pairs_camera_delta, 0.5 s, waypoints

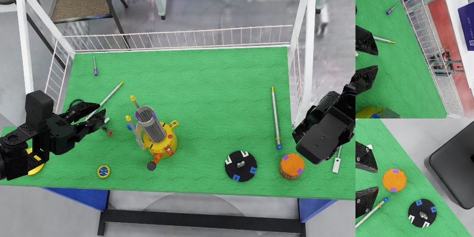R 288 66 759, -3 48 88, -73 -61 30, 27. L -198 -23 881, 53 -40 75, 81 51 -30, 21. Camera 874, -16 -39 -91

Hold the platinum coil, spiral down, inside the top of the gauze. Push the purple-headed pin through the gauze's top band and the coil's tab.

R: position x=+79 y=+40 z=+16 rotation rx=+2.0 ry=+3.5 rz=-26.0 grip=-1 | L: position x=-21 y=-40 z=+57 rotation rx=-2.4 ry=-9.4 rz=-27.7 grip=+1
